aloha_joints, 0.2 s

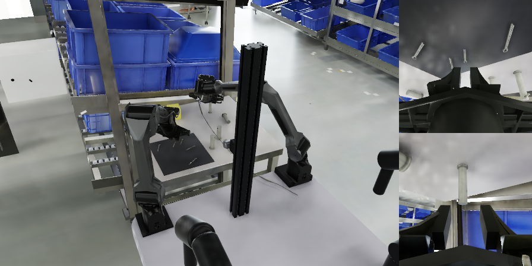R joints 35 126 -105 -51 63 91, 503 -134 86, 61 -42 -67, 58 82 1, 36. L joints -30 93 -51 -2 18 5, 336 102 37, 47 -32 -82, 55 83 -1, 15. Camera -811 448 870, 77 -31 -56, -38 -93 0
[-0.527, 1.621, -0.882, -0.030, 0.320, 0.093, 0.18, 0.608, 2.206, -1.838, -0.885, 1.096, 1.595, 0.42]

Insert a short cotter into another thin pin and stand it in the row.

[-0.526, 1.632, -0.871, -0.051, 0.299, 0.122, 0.19, 0.602, 2.218, -1.831, -0.893, 1.078, 1.607, 0.43]
